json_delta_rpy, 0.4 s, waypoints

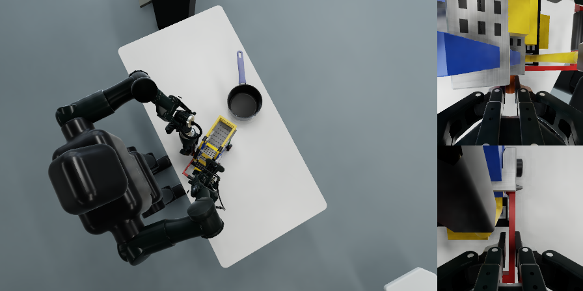R 300 -135 55, 8 5 -100, 48 -88 -1, 13. L 295 10 45, -14 -41 -90, -83 -45 33, 15. Camera 320 -207 1512, 7 13 -99, 88 -47 0

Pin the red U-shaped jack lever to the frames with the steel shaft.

{"right": {"position": {"x": -0.9, "y": -0.9, "z": 19.1}, "rotation": {"roll": -0.3, "pitch": 0.1, "yaw": 0.1}, "grip": 0.13}, "left": {"position": {"x": -0.1, "y": -0.1, "z": 0.1}, "grip": 0.00}}
